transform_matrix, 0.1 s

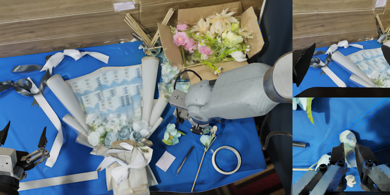R 402 -159 17, 1 -9 -100, 85 -53 6, 14. L 422 323 278, 92 -28 -26, -29 -96 0, 92. Camera 125 65 1182, 33 -6 -94, -17 -99 0
right matrix: 0.531 0.847 0.010 0.402 0.844 -0.528 -0.090 -0.159 -0.071 0.056 -0.996 0.017; gripper: 0.014
left matrix: 0.251 -0.287 0.925 0.422 -0.074 -0.958 -0.277 0.323 0.965 0.001 -0.261 0.278; gripper: 0.092

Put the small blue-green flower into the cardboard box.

right gripper: 0.000
